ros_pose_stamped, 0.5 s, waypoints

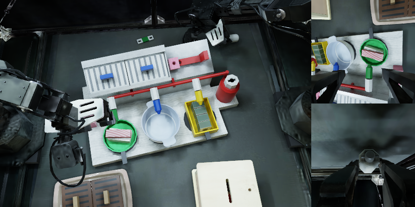R 335 -272 24, 6 -64 -77, 100 9 0, 28. L -51 154 202, 4 -36 -93, -4 93 -36, 62. Camera -283 18 805, 42 0 -91, -5 -100 -2
right_pose: {position: {x: 0.3349, y: -0.2720, z: 0.0242}, orientation: {x: 0.635, y: 0.693, z: -0.231, w: 0.252}}
right_gripper: {position: 0.0278}
left_pose: {position: {x: -0.0509, y: 0.1538, z: 0.2022}, orientation: {x: -0.025, y: 0.982, z: -0.184, w: 0.018}}
left_gripper: {position: 0.0617}

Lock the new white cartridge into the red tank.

right_pose: {position: {x: 0.3366, y: -0.2690, z: 0.0215}, orientation: {x: 0.629, y: 0.697, z: -0.227, w: 0.258}}
right_gripper: {position: 0.0487}
left_pose: {position: {x: -0.0510, y: 0.1541, z: 0.2021}, orientation: {x: -0.022, y: 0.982, z: -0.185, w: 0.015}}
left_gripper: {position: 0.0615}
